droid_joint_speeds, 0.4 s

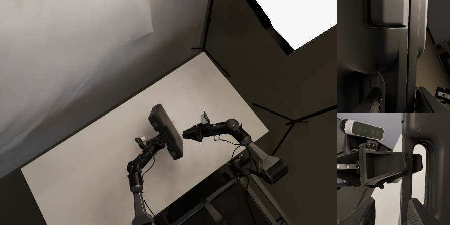R joints -2 80 -51 88 60 -52, 319 -113 325, 46 86 -22, 39 -42 -82, 24. L joints -20 105 -77 -91 52 46, 383 -29 288, 27 -93 -26, -40 -35 85, 24. Camera 245 38 1342, 20 -14 -97, -58 -81 0

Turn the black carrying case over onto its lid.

[-0.18, -0.18, 0.07, -0.07, 0.00, 0.12, 0.77, -0.06, -0.07, -0.28, 0.93, 0.00, -0.20, 1.00]
